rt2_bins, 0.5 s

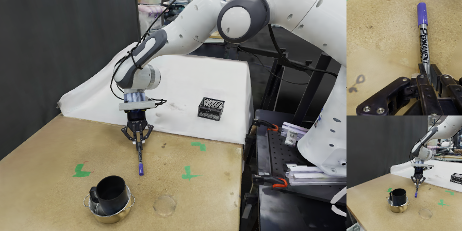R 630 47 19, -29 59 -76, 89 45 1, 14. Camera 324 585 622, 23 -77 -59, -96 -29 0

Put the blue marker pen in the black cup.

0 124 137 222 59 96 132 255
